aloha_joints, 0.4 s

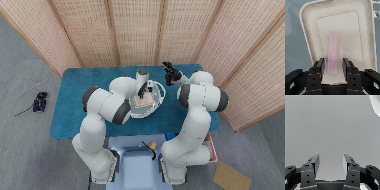R joints -6 23 -10 -127 111 36 4, 496 -163 459, -5 63 77, -100 -8 0, 40. L joints -44 21 15 -125 -7 145 16, 492 -11 79, 0 3 -100, -100 -8 -1, 31. Camera -134 -8 1198, 49 -1 -87, 0 -100 2
[-0.766, 0.367, 0.263, -2.188, -0.115, 2.528, 0.280, 0.36, -0.106, 0.406, -0.171, -2.223, 1.943, 0.631, 0.075, 0.47]

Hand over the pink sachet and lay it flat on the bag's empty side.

[-0.732, 0.397, 0.231, -2.178, -0.161, 2.554, 0.329, 0.36, -0.106, 0.406, -0.171, -2.223, 1.943, 0.631, 0.075, 0.48]
